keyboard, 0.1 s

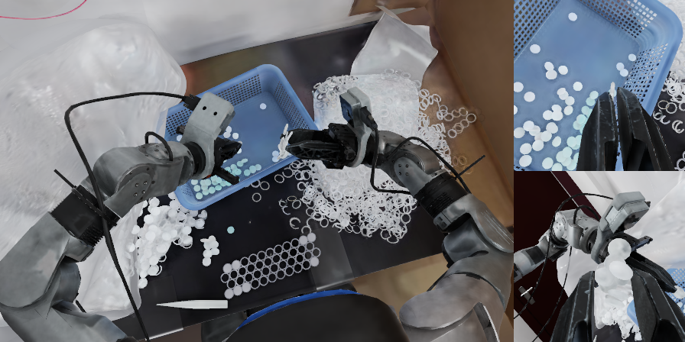R 48 527 197, -95 -32 -4, -23 61 75, 24. L -37 594 215, 52 74 44, 80 -24 -54, 2. Camera 705, 0 96 28, 100 0 0

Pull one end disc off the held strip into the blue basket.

R> a2 w1 k2 j1 x24 L> f6 w3 q1 x2
